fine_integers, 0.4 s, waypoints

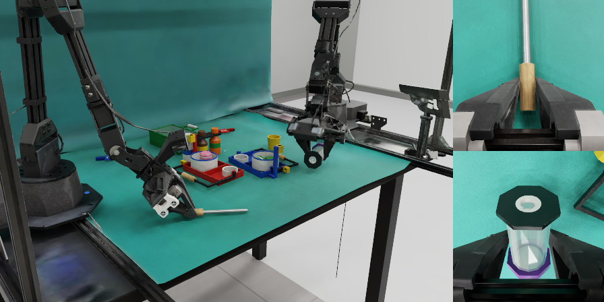R -185 -195 43, 11 -22 -97, 91 41 1, 38. L -186 232 17, -35 -60 -72, -85 53 -2, 14. Camera -876 703 463, 72 -60 -35, -64 -77 0
-18460,-19504,4341,15924,24437,-1830,3776,-18618,23209,1695,11717,-21271,5043,1436

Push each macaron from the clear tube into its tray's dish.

-18679,-20140,3214,15733,24371,-2128,2834,-18614,23032,1750,11738,-21185,5059,0
